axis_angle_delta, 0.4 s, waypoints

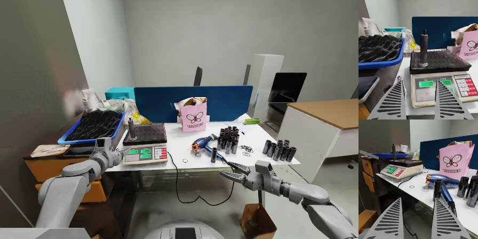R 310 -222 88, 69 68 -26, 70 -71 0, 78. L 375 334 168, 91 0 -41, 0 -100 0, 80. Base. Camera -240 27 658, 89 -1 -46, -1 -100 0

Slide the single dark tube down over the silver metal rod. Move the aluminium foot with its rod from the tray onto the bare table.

right position: 0.0 0.0 0.0; rotation: -0.27 0.56 -0.78 0.5; gripper: 7.7
left position: 0.1 0.0 0.0; rotation: -0.09 -0.25 0.96 0.5; gripper: 7.9
base: 2.0 -0.4 0.0
